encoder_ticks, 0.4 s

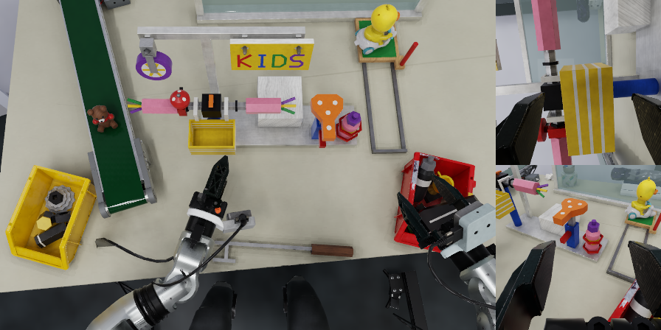R joints 34 -68 -48 -21 77 20 29, 276 -257 199, 88 44 -16, 44 -90 0, 59. L joints -28 41 -52 -23 61 39 -4, 345 55 108, 94 -34 -3, 1 10 -100, 65. Camera 138 14 821, 28 0 -96, -2 -100 0
2433,1280,1500,1805,2919,2275,2379,59,1732,2515,1458,1783,2741,2488,1998,65

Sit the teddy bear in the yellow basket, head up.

2433,1280,1500,1805,2919,2275,2379,60,1672,2715,1462,1730,2705,2330,1924,66
